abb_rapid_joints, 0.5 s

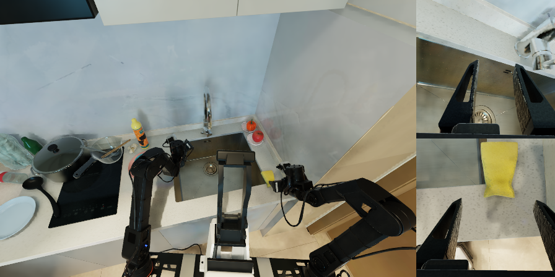R joints 24 74 -25 -23 -15 3, 308 -246 108, 63 12 -77, 18 -98 0, 67. L joints -18 112 -55 -63 20 -29, 534 235 105, 94 5 -33, 21 -85 48, 30. Camera -98 63 883, 65 4 -76, 5 -100 -1
T_ROB_R: MoveAbsJ [24.0,73.6,-25.2,-22.6,-14.7,3.3], vmax, fine, tool0;
T_ROB_R: g_MoveTo 67.5;
T_ROB_L: MoveAbsJ [-17.8,111.6,-54.7,-62.9,20.3,-29.1], vmax, fine, tool0;
T_ROB_L: g_MoveTo 30.1;

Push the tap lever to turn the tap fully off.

T_ROB_R: g_MoveTo 67.8;
T_ROB_L: MoveAbsJ [-26.1,123.3,-68.3,-68.4,29.1,-32.5], vmax, fine, tool0;
T_ROB_L: g_MoveTo 30.2;
